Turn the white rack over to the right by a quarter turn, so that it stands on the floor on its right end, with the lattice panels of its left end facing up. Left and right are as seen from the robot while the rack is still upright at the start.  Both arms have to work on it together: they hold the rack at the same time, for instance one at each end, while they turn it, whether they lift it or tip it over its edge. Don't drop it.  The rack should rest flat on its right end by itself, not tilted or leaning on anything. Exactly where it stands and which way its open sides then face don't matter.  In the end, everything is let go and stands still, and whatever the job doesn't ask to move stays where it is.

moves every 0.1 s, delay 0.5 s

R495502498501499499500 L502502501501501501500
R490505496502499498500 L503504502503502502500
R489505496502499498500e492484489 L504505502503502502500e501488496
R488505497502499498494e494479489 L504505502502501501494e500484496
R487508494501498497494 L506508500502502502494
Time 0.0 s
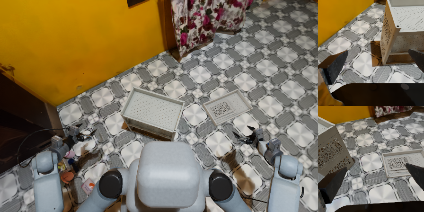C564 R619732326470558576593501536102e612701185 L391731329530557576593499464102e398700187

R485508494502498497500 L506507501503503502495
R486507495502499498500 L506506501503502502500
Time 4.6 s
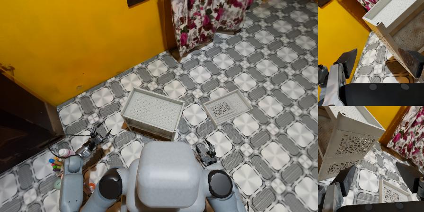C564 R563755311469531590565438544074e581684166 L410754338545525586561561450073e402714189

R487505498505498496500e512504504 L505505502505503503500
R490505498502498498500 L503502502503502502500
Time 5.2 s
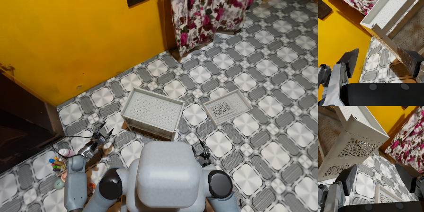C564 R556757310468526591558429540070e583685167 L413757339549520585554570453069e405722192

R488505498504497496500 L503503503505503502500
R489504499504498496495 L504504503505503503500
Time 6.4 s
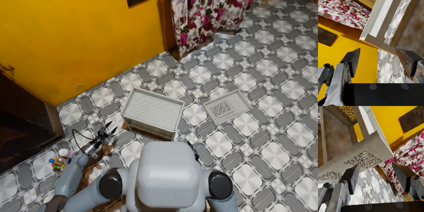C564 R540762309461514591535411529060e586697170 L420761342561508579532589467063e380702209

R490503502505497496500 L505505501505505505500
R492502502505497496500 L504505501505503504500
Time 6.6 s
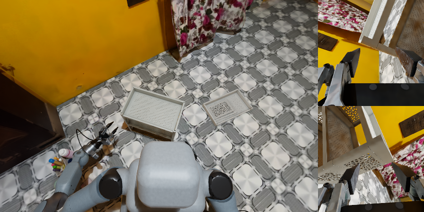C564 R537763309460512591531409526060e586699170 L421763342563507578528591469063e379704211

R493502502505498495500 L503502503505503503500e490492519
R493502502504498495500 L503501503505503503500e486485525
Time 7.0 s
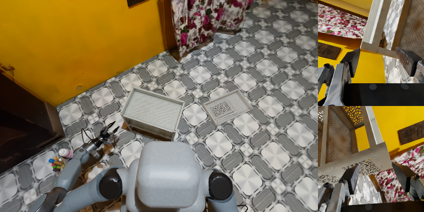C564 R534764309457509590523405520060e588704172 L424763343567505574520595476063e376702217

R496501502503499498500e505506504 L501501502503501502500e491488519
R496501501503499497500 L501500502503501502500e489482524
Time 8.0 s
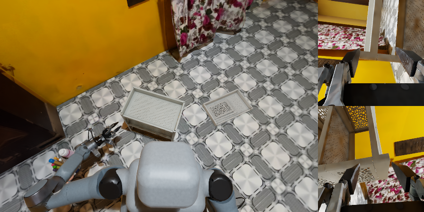C564 R528765311451503587509401508060e589711175 L427764344573501568507599491063e369696233

R496500503503498497500 L502500502504503503500e498498511
R497500502503499498500 L502502500502502502500
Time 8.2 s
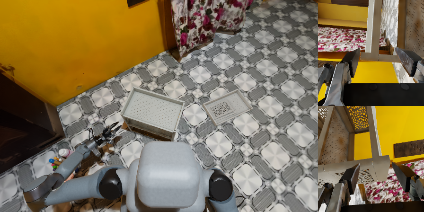C564 R527765312450502586506400505060e590713176 L428765344575501566505600493063e368695235

hold
hold
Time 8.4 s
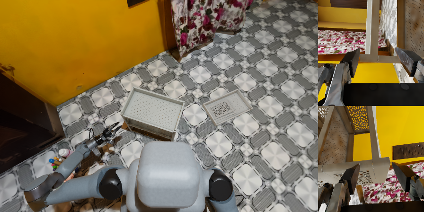C564 R526765312448501586503400503060e590714177 L429765344576501565502600495063e368696236

hold
hold
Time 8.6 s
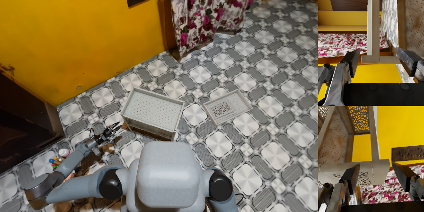C564 R525765313447501585501400501060e590715177 L429765344578501563500600499063e368696238

R497500505 L503499504500500500493
R494500510 L507499507500500500493
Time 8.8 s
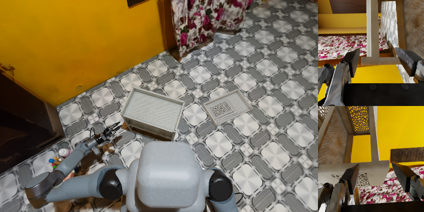C564 R525765313447500585500400500060e591715178 L430765344578500562500600499063e368696238

R494499511 L508499507500500500495
R493498511500500500493 L510499506500500499494
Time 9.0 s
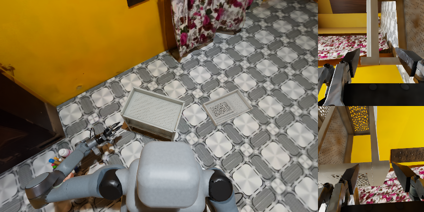C564 R525765313447500585500400500060e590716178 L430765344578500563500600499063e368696238

R492499512500500500493 L510499507500500499495
R491498513500500501495 L511498507e499502507
R492498513 L511498508e499500508
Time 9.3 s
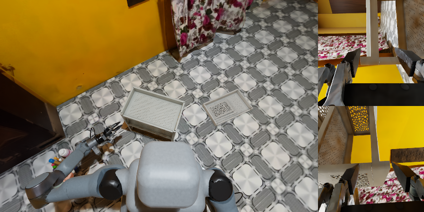C564 R524765315447500585500400500060e590717178 L430765346578501563499600499058e368697238

R492498513 L512499507
R494499509 L508499505
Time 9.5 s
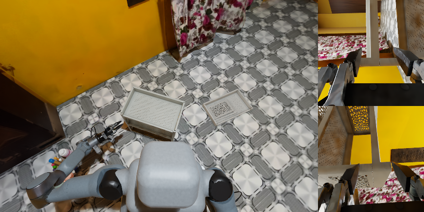C564 R522766317447500585500400500058e589720179 L432765347578501563499600499055e369699238

R494499509e503509508 L508498505
R493500511e504511509 L509499506
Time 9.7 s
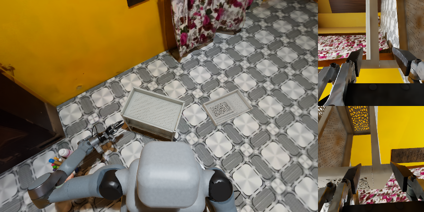C564 R521765320447500585500400500054e588722180 L434765349577500563500600500052e369700239

R491499512 L511498507
R492500512 L511499508
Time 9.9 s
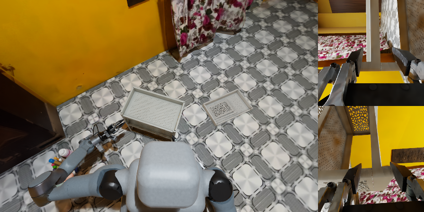C564 R519765322447500585500400500054e587725182 L436765350578501563500600499052e369700240

R493500512 L511498507e500504506
R494500509 L508498505e499499507
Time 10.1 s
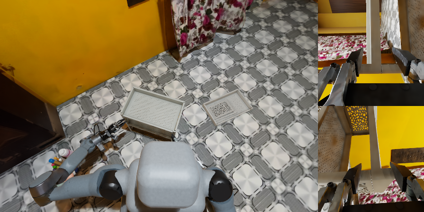C564 R518765324447500585501400500054e587727183 L437765351578501563499600499052e369702240

R494499508500500500493e503508509 L508499504500500500494
R494500509500500500493e505509510 L508500505500500500494
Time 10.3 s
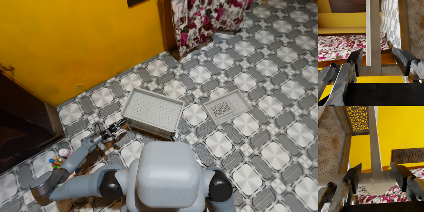C564 R517765326447500585500400500054e587729185 L439765353578501563499600499052e370703239

R494500509500499500495 L508499505501500500495
R495500508 L507499504
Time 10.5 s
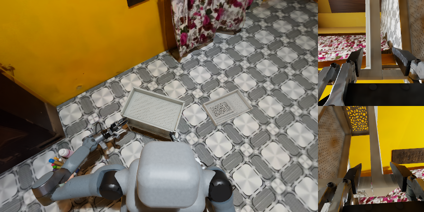C564 R515765329447500585500400500054e586731186 L441765354577500563500600499052e370704240

R495500507 L507499504
R495500506 L506499504
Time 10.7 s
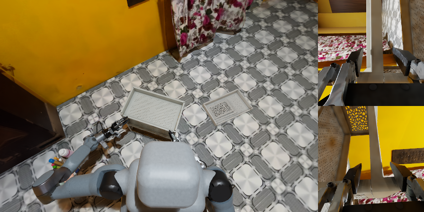C564 R514765330447500585500400500052e586733188 L442765355577501563500600499051e370705241

R496500505 L506499503e499499506
R496500505e504505507 L506499502e499498506
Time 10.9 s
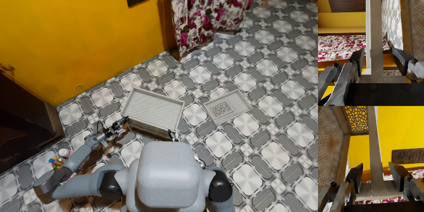C564 R513765332447500585500400500047e587735189 L443765356577500563500600500047e370706241

R496500505e506504507 L505499502
R497501504 L504499502
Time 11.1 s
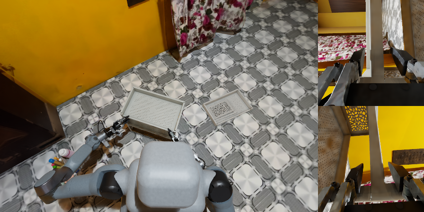C564 R512765334447500585500400500047e587737191 L444765357577500563499600500046e371707241

R498501502 L503500502
R498501503 L504500501
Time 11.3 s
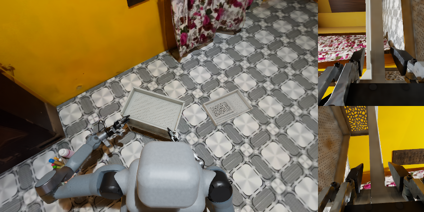C564 R512765335447500585500400500047e586738192 L445765358577500564500600500046e371707242

R498501504 L504500502
R498500504 L504500502
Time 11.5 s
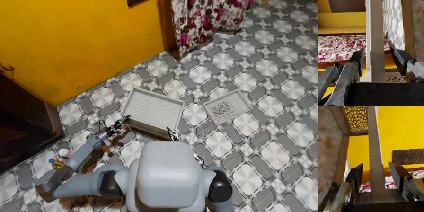C564 R511765336447500585501400500047e587739193 L446765358577500563499600500046e370707243

R497500504 L505499502e499499505
R497500504e504504506 L505500502e499498505
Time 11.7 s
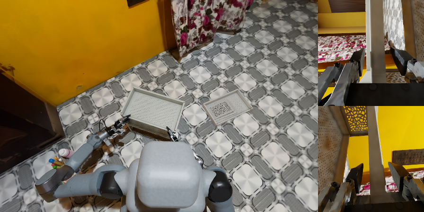C564 R510765336447500585500400500047e587739194 L446765359577500563499600501046e371708243

R497500504e505504507 L505499502
R497501504 L504499502
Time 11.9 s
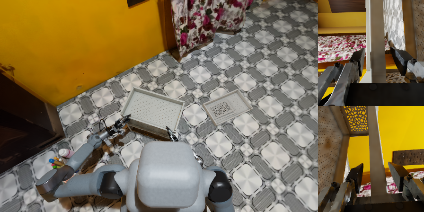C564 R510765337447500585500400500047e587740194 L447765359577500564499600500046e371709243

R497501504 L504499502
R498501503 L503499501
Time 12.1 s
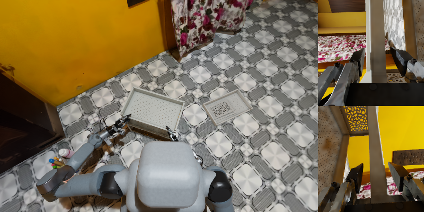C564 R509765338447500585500400500047e587741195 L447765360577500564500600500046e371709243

R499500501500500500460 L502499500500501500460
R500500500500500500460 L502500500500501500460
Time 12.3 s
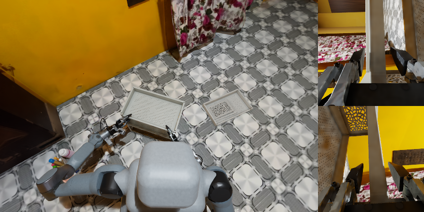C564 R509765339447500585500400500047e587741196 L448765360577500563499600500046e371709244

R500500500500500500465 L501500500499500500466
R500501500500500500480 L500501500499500500479
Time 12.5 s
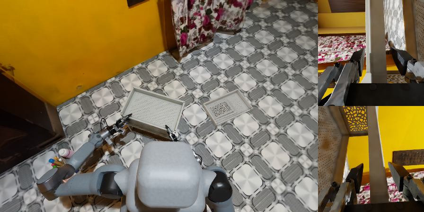C564 R508765339447500585500400500047e588742197 L449765361577500563499600500046e371709244

R500501500500500500480 L500501500500500500479
R500501500500500500480 L500501500500500500479
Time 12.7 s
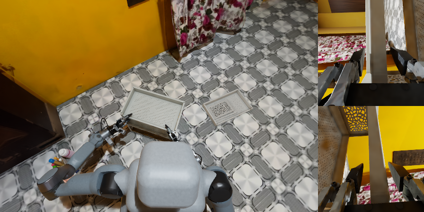C564 R508765340447500585500400500036e587742197 L449764361578500563500600500034e371709244

hold
hold
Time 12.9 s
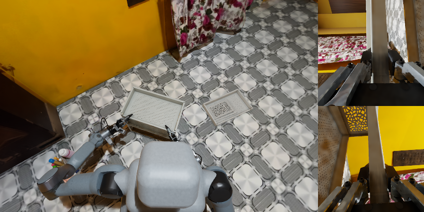C564 R508765340447500585500400500022e587742197 L449764361578500563500600500022e371709244

hold
hold
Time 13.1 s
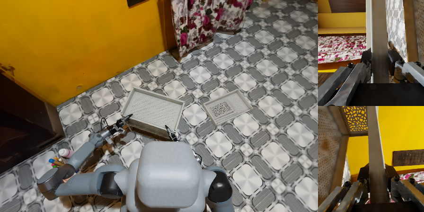C564 R508765340447500585500400500022e587742197 L449764361578500563500600500022e371709244

R500495500 L500495500
R500490500 L500490500
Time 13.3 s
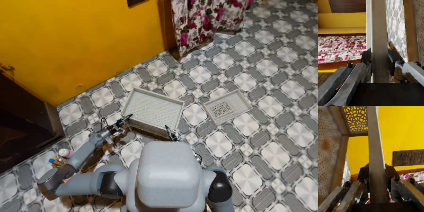C564 R508765340447500585500400500022e587742197 L449764361578500563500600500022e371709244

R504480504501502502490 L504475502501499503490
R509472509502503504490 L509462505502499505490
R511476511503503505490e503502504 L511463506504500504490
R511482512504503505490e504504506 L511472505504500503490
R510488511503503505490 L511479505503499502490
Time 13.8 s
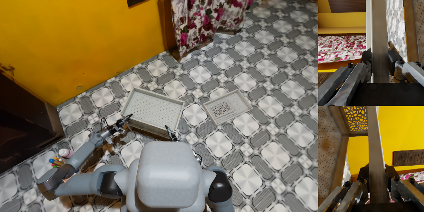C564 R508764340447501585500400501022e587742197 L449764361577501563499600499022e370706245

R510489511503503505490 L511479505503499503490
R510488511504503505490 L511477505503500503490
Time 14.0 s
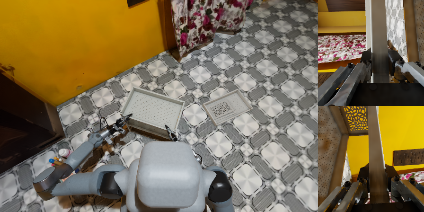C564 R509761340448500585503400502022e587742197 L450759361576505564495600498022e368700246

R510487511504502504490 L511477505503500503490
R511488512503503504490 L511478505503500502490
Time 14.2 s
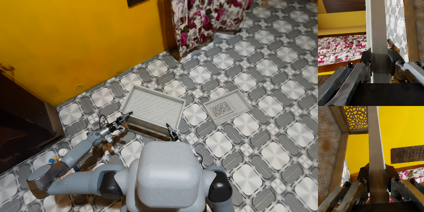C564 R511759342449497586506400501022e588742197 L451755362576506565492600500023e367695247

R509489510503503503490 L509482503
R509490510503503504490e503504508 L510482504503500502490
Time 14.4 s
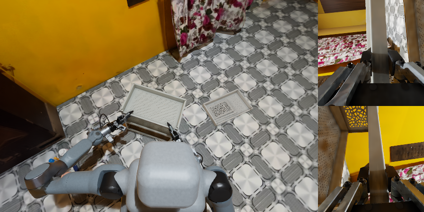C564 R512759344451496587509400501022e587743198 L452753363574508566489599501023e366691249

R511491512503503505490e504505509 L512480504503499503490
R511490512503503505490 L513478505503500504490
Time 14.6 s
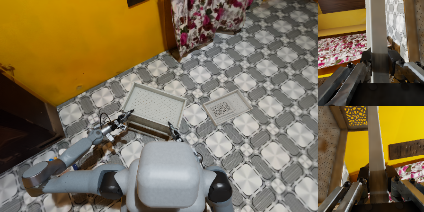C564 R513758345452493587512401499022e587744199 L454750364574510567485599502023e366687250

R511491512503503505490 L513480505503500503490
R511491512503503505490 L514480505503500503490
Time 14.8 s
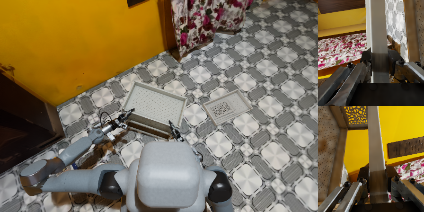C564 R514758347453492588514401499022e587745200 L455748365573511567483599502023e366684251

R511490513503503506490 L514478505503500504490
R511490512503503505490 L513478505503500503490
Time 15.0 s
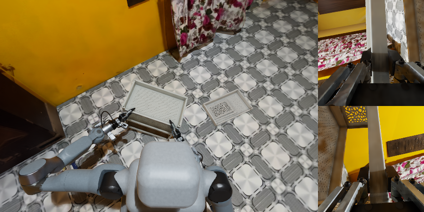C564 R516758348455490589518402498022e587746201 L456746366572513568480598503022e366681253

R511491512503504505490e503506510 L514480505504500503490
R512492513503504506490e504506511 L515481505503500504490
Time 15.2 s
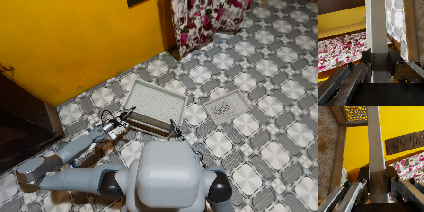C564 R517758350456489589521402498022e586747202 L458744367571515569477597503022e366678254

R511493513503504506490 L515480506503500504490e501494503
R511492513502504506490 L515480506504500504490
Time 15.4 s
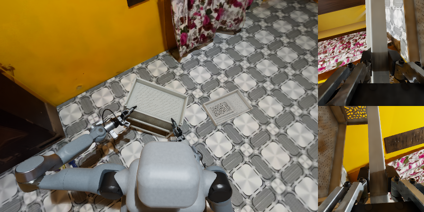C564 R518758351457487590524403498022e586747203 L459743368570516569474597503022e366676255

R511493513502504506490 L515481505504500504490
R512493513503503506490e503506511 L515481505503500504490
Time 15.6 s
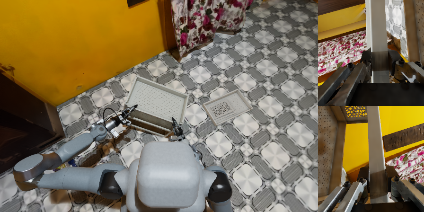C564 R520758353460485590528404497022e585749204 L461740369569518570470595504022e366674256

R509491509503503504490e508504511 L512483503503500502490
R509492510502503503490 L512484503503500502490
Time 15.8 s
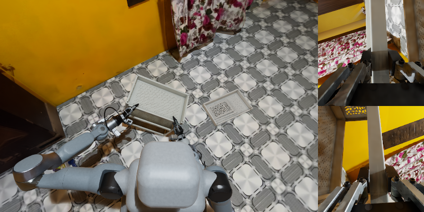C564 R522759355462483591532405496022e585750206 L463738370567521571467594504022e366674256

R510496511501503505490 L514485505503500504490
R511496513502504507490 L516482506503500504490
